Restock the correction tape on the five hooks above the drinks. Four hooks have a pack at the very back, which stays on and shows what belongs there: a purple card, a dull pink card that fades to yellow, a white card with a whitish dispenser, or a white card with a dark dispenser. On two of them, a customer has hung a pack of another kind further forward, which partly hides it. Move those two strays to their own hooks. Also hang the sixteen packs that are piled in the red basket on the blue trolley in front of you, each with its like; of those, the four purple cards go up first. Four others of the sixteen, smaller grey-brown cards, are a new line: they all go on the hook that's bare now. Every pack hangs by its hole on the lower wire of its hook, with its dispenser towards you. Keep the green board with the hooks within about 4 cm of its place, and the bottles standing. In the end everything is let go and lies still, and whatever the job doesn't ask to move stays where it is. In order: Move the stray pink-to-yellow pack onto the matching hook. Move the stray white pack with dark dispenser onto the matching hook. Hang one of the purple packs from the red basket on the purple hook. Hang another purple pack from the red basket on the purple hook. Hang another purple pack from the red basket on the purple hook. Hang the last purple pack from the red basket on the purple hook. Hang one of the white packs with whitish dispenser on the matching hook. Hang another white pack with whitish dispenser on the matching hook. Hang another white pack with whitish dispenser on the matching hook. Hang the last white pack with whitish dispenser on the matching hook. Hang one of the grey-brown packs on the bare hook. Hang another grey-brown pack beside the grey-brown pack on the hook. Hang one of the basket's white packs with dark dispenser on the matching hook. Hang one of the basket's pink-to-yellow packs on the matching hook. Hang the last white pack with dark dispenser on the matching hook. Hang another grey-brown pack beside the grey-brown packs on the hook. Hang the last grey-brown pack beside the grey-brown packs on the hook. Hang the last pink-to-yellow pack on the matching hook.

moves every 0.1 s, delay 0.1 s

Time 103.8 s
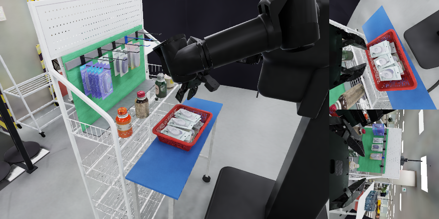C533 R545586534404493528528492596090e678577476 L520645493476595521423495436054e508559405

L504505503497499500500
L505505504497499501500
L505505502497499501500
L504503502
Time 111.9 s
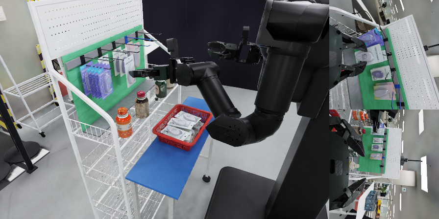C533 R545586534404493528528492596090e678577476 L460596474408516535538526589038e558600379

hold
hold
L498500502
L496501503
L496501503
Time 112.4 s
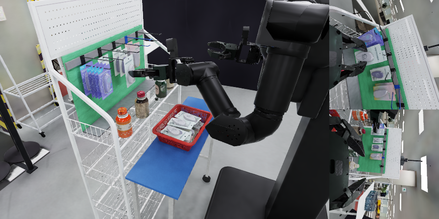C533 R545586534404493528528492596090e678577476 L459596474408516535538525589038e557600380

L496501503
L496501503
L496501503e492497499
L495502503e491497498
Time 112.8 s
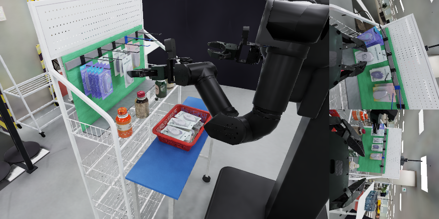C533 R545586534404493528528492596090e678577476 L458596475408516535538525589038e556600381

L493502502
L496503502
L499502501
hold
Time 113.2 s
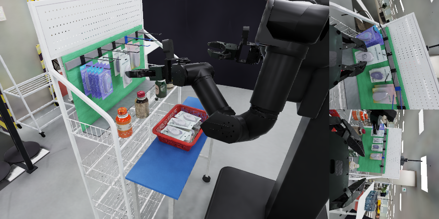C533 R545586534404493528528492596090e678577476 L456597476408516535538526589038e554600381

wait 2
L496502503
L492504505
L483503508
L476501511
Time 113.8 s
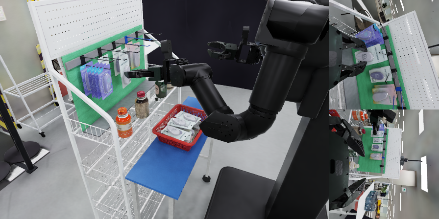C533 R545586534404493528528492596090e678577476 L453598477408516535538525589038e552599382

L475499510
L478500508
L482500507e483493505
L489500504e486494500
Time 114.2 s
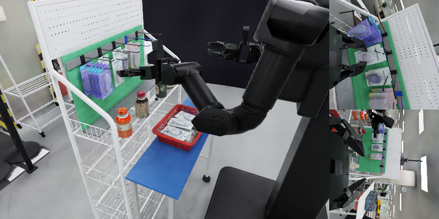C533 R545586534404493528528492596090e678577476 L446598481408516535538525589038e548598387

L491499502
L492501503
L492500504
L493500504
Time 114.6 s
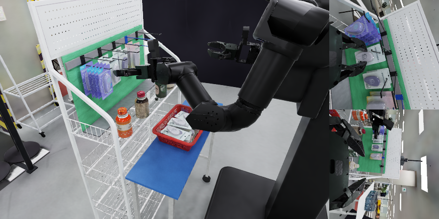C533 R545586534404493528528492596090e678577476 L441598483408516535538525589038e543596388

L493500504
L493500503e491495500
L493500503e490495500
L494500501
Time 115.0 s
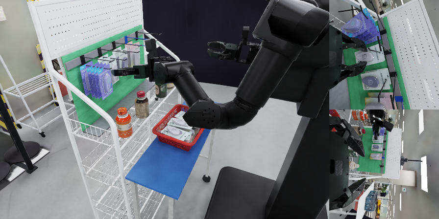C533 R545586534404493528528492596090e678577476 L439598484408516535538525589038e541595389

L498500501500500500517
L500500500500500500517
L500500500500500500515
L500500500500500500506
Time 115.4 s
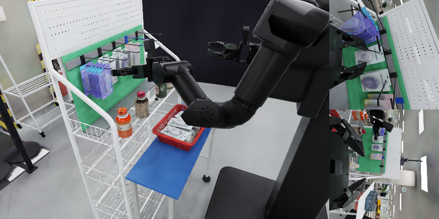C533 R545586534404493528528492596090e678577476 L437598484408516535538525589048e540594389

hold
hold
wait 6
L511500496
L523501491
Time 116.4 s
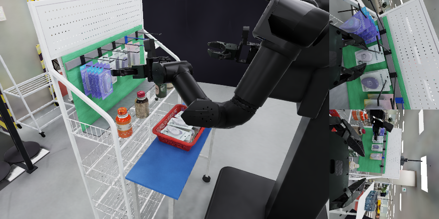C533 R545586534404493528528492596090e678577476 L438598484408516535538525589054e540595388

L532503488499501499500
L535503487499502498500
L535502487499502498500
L522501491
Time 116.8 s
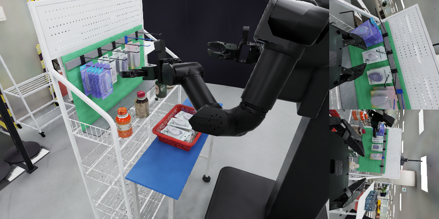C533 R545586534404493528528492596090e678577476 L450599480408518536540526588054e545596381

L523503493499504497500
L530505491497507494500
L534506490496507493500
L533504492496509492500
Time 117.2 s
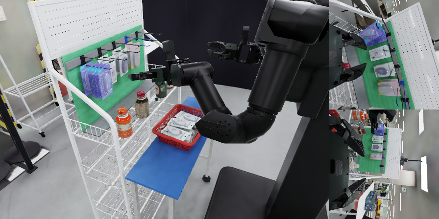C533 R545586534404493528528492596090e678577476 L461601476412524542547526584054e549596374

L534507494495512490500
L530507494494513489500
L527508494493512488500
L521510493494511488500
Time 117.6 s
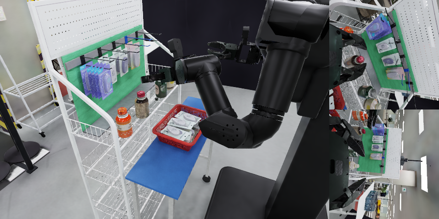C533 R545586534404493528528492596090e678577476 L475605475426542553565523572054e549594367

L517510494494511488500
L511513492494511488500
L506513493494510488500
L503517492493509487500
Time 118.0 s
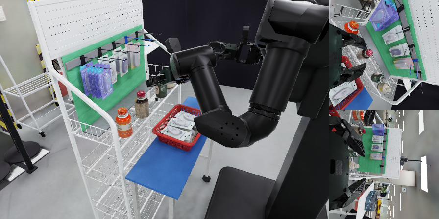C533 R545586534404493528528492596090e678577476 L483610473444557560579515559054e545592366

L504517494494510486500
L503517492494510486500e468475492
L503518492493509486500e466471491
L503519492493509487500
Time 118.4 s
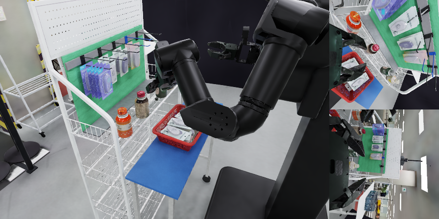C533 R545586534404493528528492596090e678577476 L487618471470573561590500544054e534584364

L506519494493510486500
L502512495491524506500
L497504498492539526500e472443470
L507501499492548533500e480445470
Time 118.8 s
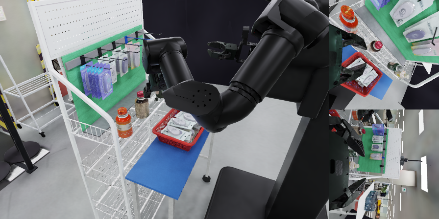C533 R545586534404493528528492596090e678577476 L486623469485580559598504519054e523571361

L511505498491547532500
L509505498491546531500
L507505497491546531500
L503505497492545531500
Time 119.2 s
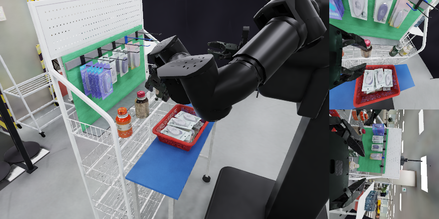C533 R545586534404493528528492596090e678577476 L488622470487579559574548453054e519555352

L501505496492544531500
L499504496492544532500
L498503497492544532500
L497502498493544532500
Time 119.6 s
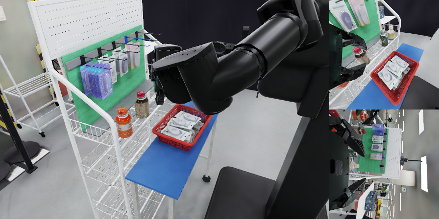C533 R545586534404493528528492596090e678577476 L489623469488580558501559419054e517549351

L498500500493544532500
L504510500492529513500e489501519
L512519503490514495500e486508529
L514524509487506494500
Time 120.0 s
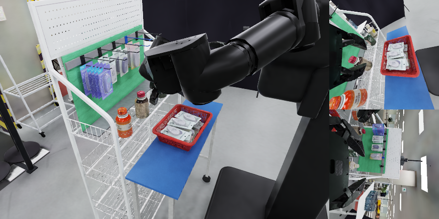C533 R545586534404493528528492596090e678577476 L491626469495584554446543428054e513547358

L516524514485504498500
L515517513489503499500
L514516513489501502500
L516520516486500505500
